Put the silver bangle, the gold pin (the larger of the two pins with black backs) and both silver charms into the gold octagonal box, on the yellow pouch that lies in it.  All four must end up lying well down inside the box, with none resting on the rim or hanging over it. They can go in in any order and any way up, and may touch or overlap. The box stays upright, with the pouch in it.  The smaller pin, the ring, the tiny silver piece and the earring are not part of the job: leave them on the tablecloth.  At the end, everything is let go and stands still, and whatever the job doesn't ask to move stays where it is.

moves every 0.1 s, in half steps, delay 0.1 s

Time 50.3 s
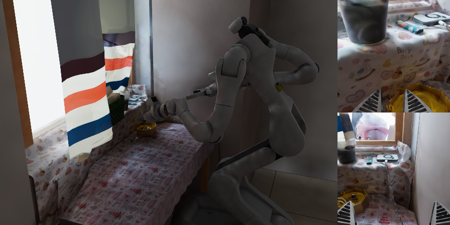C520 R535664759414536537540500592119e675612678 L461695732444548567577501564032e539653595

L483504440506496504500
L482510428506496504500
L491508450e531498464
L492510452503496501500e533498470
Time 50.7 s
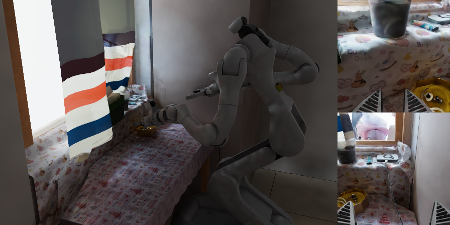C520 R535664759414536537540500592119e675612678 L458696721441545567575500566032e543651586

L485510441503494503500
L483512429504494505500
L490508452
L492512452503498503500
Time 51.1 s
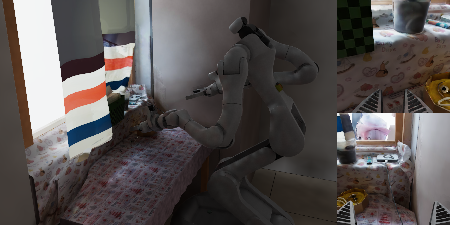C520 R535664759414536537540500592119e675612678 L454697710437542566572500569032e549650579

L485514439503496503500
L483522429503496503500
L492516454
L492518452503496501500
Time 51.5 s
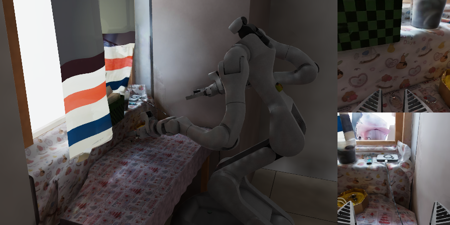C520 R535664759414536537540500592119e675612678 L451699699435539565571500571032e552647573

L485518439503496503500e529492480
L483522431503496503500
L492518454
L490518454501496502500
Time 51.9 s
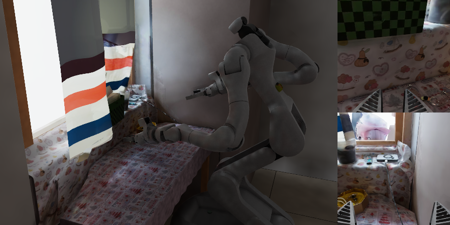C520 R535664759414536537540500592119e675612678 L448702687432537564568500573032e557645568

L485516446503496503500
L487518445503496503500
L490516454
L495510470
